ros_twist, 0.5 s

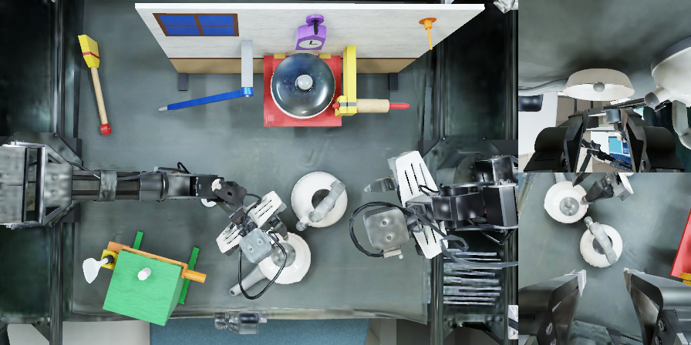R -34 -208 239, -5 39 -92, 94 32 9, 40. L -136 -53 72, -60 -57 -56, 65 -76 8, 41. Camera 1 2 868, 2 -2 -100, 1 -100 2

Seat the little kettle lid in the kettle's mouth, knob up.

right_twist: {linear: {x: 0.000, y: 0.000, z: 0.000}, angular: {x: 0.00, y: 0.00, z: 0.00}}
right_gripper: {position: 0.041}
left_twist: {linear: {x: 0.001, y: 0.000, z: 0.001}, angular: {x: 0.00, y: 0.00, z: 0.00}}
left_gripper: {position: 0.042}
